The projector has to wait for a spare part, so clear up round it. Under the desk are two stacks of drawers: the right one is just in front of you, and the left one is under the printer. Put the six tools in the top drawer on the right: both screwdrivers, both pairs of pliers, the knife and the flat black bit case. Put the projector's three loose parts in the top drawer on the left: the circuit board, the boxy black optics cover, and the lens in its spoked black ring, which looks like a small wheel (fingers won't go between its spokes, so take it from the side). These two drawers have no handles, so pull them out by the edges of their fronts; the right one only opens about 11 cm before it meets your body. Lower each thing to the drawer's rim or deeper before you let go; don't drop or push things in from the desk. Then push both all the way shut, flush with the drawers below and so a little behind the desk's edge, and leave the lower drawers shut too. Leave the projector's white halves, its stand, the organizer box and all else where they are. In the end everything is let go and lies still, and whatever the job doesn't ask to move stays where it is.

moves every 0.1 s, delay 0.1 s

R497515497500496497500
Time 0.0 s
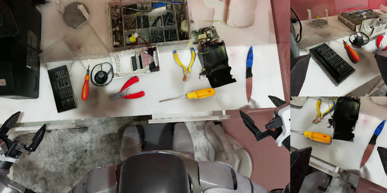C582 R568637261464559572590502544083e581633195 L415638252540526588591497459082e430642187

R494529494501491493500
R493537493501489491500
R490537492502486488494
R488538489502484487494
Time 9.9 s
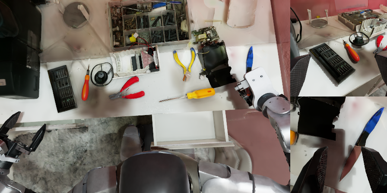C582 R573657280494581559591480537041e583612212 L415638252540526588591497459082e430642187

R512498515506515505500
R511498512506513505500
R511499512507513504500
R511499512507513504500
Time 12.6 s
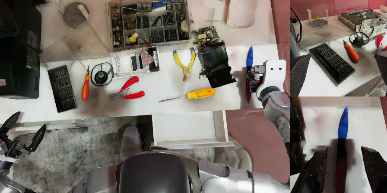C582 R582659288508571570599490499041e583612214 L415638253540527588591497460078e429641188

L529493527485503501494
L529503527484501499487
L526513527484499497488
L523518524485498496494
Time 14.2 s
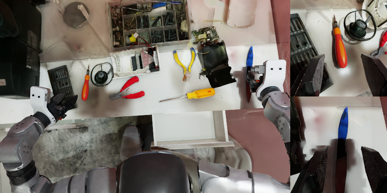C582 R582659288508571570599490499041e583612214 L435656271535570562594472479046e422631204

L506500501495496498500
L507503498493496498500
L505501499495497498500
L503500500498498498500
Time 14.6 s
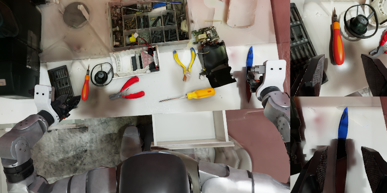C582 R582659288508571570599490499041e583612214 L437657271533574559594470486046e422628204

hold
hold
L500498501
L500498501
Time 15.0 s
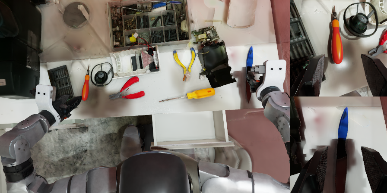C582 R582659288508571570599490499041e583612214 L438657271533574558594470486046e422628205

hold
hold
hold
hold
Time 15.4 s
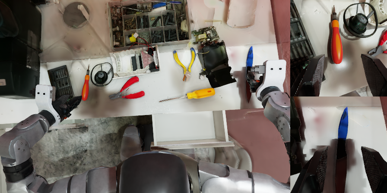C582 R582659288508571570599490499041e583612214 L438657271533574559594469487046e422629204

L504512506504498503500
L508526512507496506500
L512531513508496507500
L509529512506497507500
L505528509504498506500
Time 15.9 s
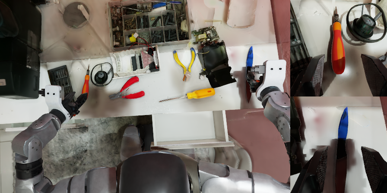C582 R582659288508571570599490499041e583612214 L441667276525570567596475490046e423634203

L503521506501500504500
L501514502
L500508500500501502488
L500505500500500502488
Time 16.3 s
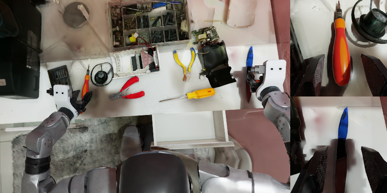C582 R582659288508571570599490499041e583612214 L441671277524570568597477490040e423636203

L500503500500500501460
L501502500500501501465e501505501
L501501500500501501479e501505501
L500502499500501502479
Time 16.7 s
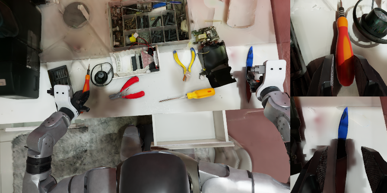C582 R582659288508571570599490499041e583612214 L441671277524569568597476490022e423637203

L499503498499501502479
L499494499
L499485499
L497474499
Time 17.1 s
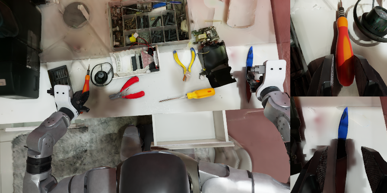C582 R582659288508571570599490499041e583612214 L440670276522571567597479490022e423637203

L496467498502500498490
L497476499
L498487500
L501495500
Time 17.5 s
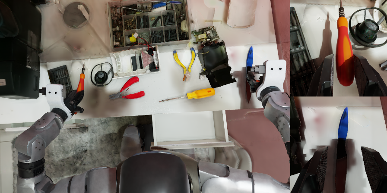C582 R582659288508571570599490499041e583612214 L439663276522569568597479489022e422634203

L501497500
L501498500
hold
hold
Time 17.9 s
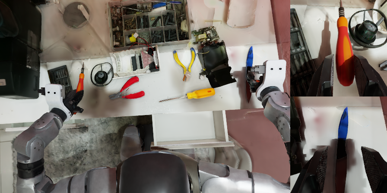C582 R582659288508571570599490499041e583612214 L439662276523569568597479489022e423634203

L513499494504505494490
L526498487507510489490
L534499482508514488490
L536499480508516489490
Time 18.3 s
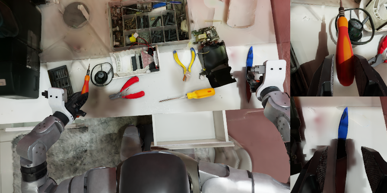C582 R582659288508571570599490499041e583612214 L449661272541559570591465476022e424640199

L524500487505511493490
L524500487504511494490
L530501485503514493490
L527502486502512494490
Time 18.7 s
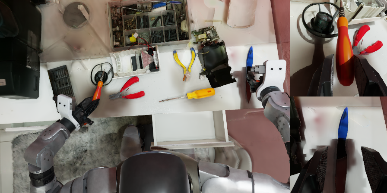C582 R582659288508571570599490499041e583612214 L457661267555551566583458463022e427644197

L529503486501513496490
L534503485501516495490
L531503487501514496490
L532503487501515497490
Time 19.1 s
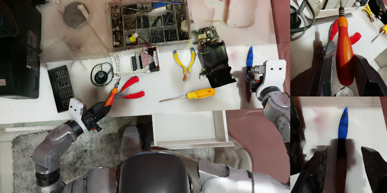C582 R582659288508571570599490499041e583612214 L468661263569546556572455448022e427647197

L536503485500518498490
L529503488500515499490
L530504488500516501490
L534504487500519503490
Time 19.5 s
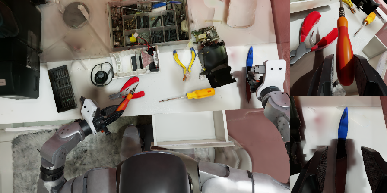C582 R582659288508571570599490499041e583612214 L478660259579545542560456434022e426647203

L539505486501522505490
L539506486500522505490
L538507486500522506490
L535507486501521508490
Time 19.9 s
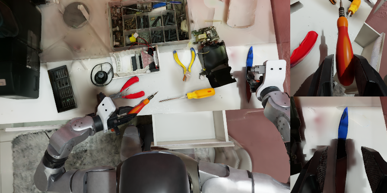C582 R582659288508571570599490499041e583612214 L490660257583549526546464419022e425645214

L533509486501521509490
L531511486501520510490
L530512486501520511490
L529512487501519512490
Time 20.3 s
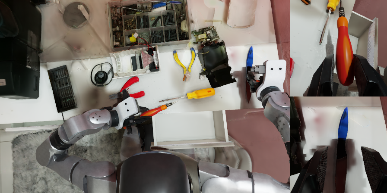C582 R582659288508571570599490499041e583612214 L503661254581558507525477406022e430643233

L528512487502519512490
L526512488504519512490
L524511490505518513490
L524510492507517513490e533480535
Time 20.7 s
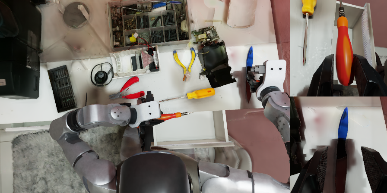C582 R582659288508571570599490499041e583612214 L512662251575566494506484401022e440641247

L522510493508517514490e534476530
L522510492509517513490
L520510493510515514490
L515511495511513515490
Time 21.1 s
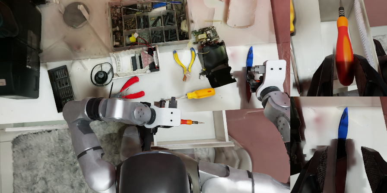C582 R582659288508571570599490499041e583612214 L520664248562578487486494401022e452633257

L509514496512511517490e534469512
L504517495512510518490e532467507
L500525496512509518490
L498530496512509517490
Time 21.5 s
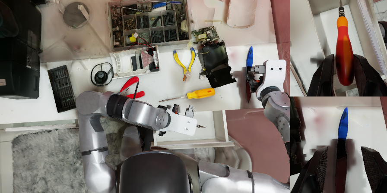C582 R582659288508571570599490499041e583612214 L523670245541591493471505404022e466625261

L495535501514508517490
L495538505516508516490e531495498
L495536507515507514490e528496497
L496533510515506511490
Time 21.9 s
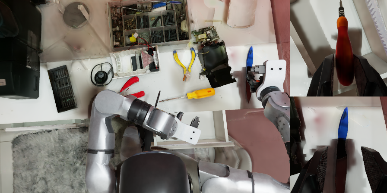C582 R582659288508571570599490499041e583612214 L521681245525597502461512409022e475624260

L496528509513505508490
L497523509512505507490
L498514507508503504490
L499506506505502502490
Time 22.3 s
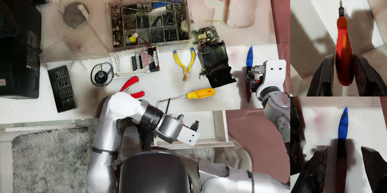C582 R582659288508571570599490499041e583612214 L520689246517598510455517412022e481626259

L500502505503501500514
L501500504503501500513
L500500504503501500510
L500500503
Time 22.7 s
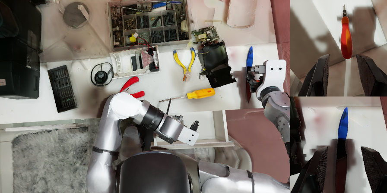C582 R582659288508571570599490499041e583612214 L520689246517598512455518413033e482626259

L500500502
hold
L500481501498500499505
L500463501495499497505
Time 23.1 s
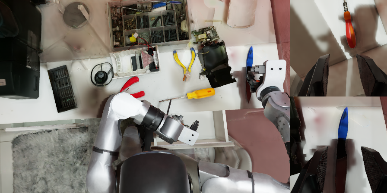C582 R582659288508571570599490499041e583612214 L520688248517598514455520413035e480623259

L502450500491497494520
L504448503490496492519e477463498
L506454509491493490536e475470497
L509460511491492487527
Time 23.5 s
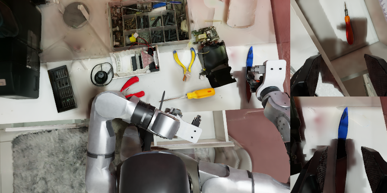C582 R582659288508571570599490499041e583612214 L520670250524597505462514409068e475614259

L509477504492495491513
L507488503497498495500
L504496500
L503497501
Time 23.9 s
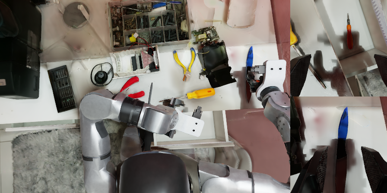C582 R582659288508571570599490499041e583612214 L522665251530595499466510406081e470611259

L503497501
L502498501
L502498501
hold
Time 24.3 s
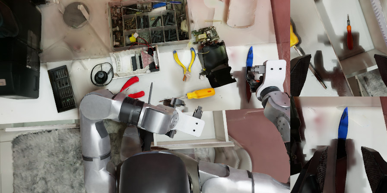C582 R582659288508571570599490499041e583612214 L522665251531595500466510406081e470611259

hold
hold
hold
L490497505498500492500
L480495509495501484500
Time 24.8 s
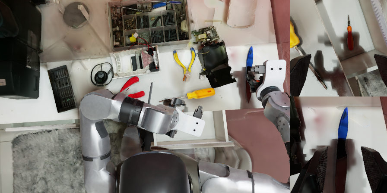C582 R582659288508571570599490499041e583612214 L521664252534594499468510406081e465612258

L469494510496503483500
L468494506498507486500
L468494506500508488500
L467496505501509492500
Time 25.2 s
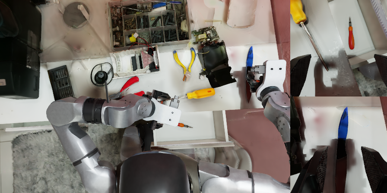C582 R582659288508571570599490499041e583612214 L509662257551586494470511405081e445617252

L465497504503509496500
L463498504503509498500
L474500502502507499500
L474501502503507502500
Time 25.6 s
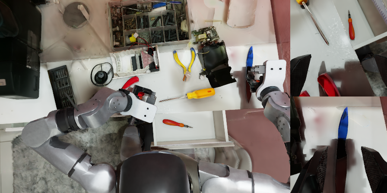C582 R582659288508571570599490499041e583612214 L496661259555584493464515408081e432618241

L469502503504506504500
L461502506505505505500
L473502503503505503500e491505483
L472502503504506504500e492504484
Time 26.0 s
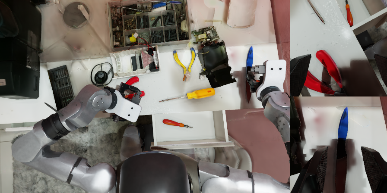C582 R582659288508571570599490499041e583612214 L485661261550586494459518411081e427618233

L468501504507506506500
L461500507509506508500
L473501503506505506500
L472501502505505506500
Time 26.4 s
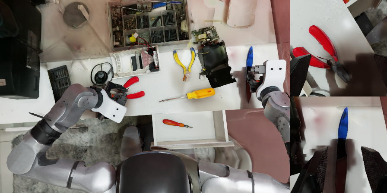C582 R582659288508571570599490499041e583612214 L473661264543590500452523415081e425618227

L467501502506506507500
L460502504507507509500
L474502502504506506500
L473501501504507507500
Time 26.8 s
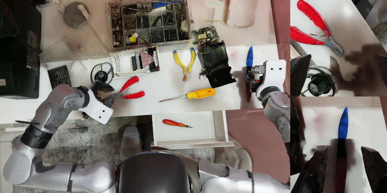C582 R582659288508571570599490499041e583612214 L462661265535594505444525421081e424616223

L467501500505508509500
L466501500505507509500
L465500499505510511500
L463500499506512513500
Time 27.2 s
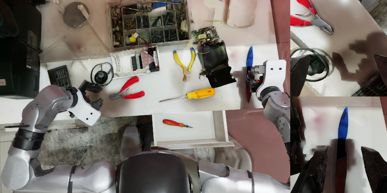C582 R582659288508571570599490499041e583612214 L451660266524597509434524429081e424615220

L473500499504509509500
L474500498504509509500
L472499497505512511500
L468497497506515514500
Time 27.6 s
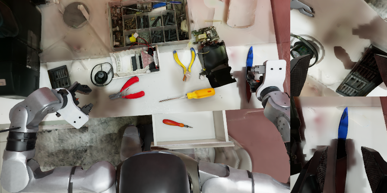C582 R582659288508571570599490499041e583612214 L440659267512598514422518440081e424615219

L472497497506515513500
L482498498504510508500
L485498497504509507500
L487498497504509507500
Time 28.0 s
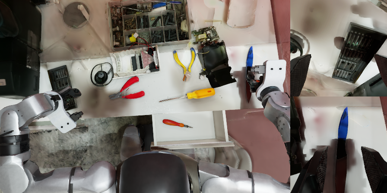C582 R582659288508571570599490499041e583612214 L432658266502598520412511454081e424614218

L487498497504509507500
L491499498502507505500
L493499498502506504500
L494499498502506503500
